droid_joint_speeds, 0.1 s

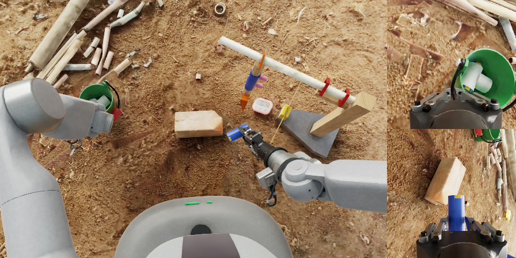R joints 14 31 -99 118 -10 -36 3, 405 -134 236, 59 36 -72, 60 40 69, 33. L joints -26 -69 140 -73 129 -17 -4, 499 378 88, 26 24 -94, 94 -28 19, 6. Camera 148 25 1255, 26 0 -97, -2 -100 0

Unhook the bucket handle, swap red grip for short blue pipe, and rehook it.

[0.00, 0.00, 0.00, 0.00, 0.00, 0.00, 0.00, 1.00, -0.11, 0.21, 0.00, 0.19, 0.05, 0.74, -0.38, 1.00]
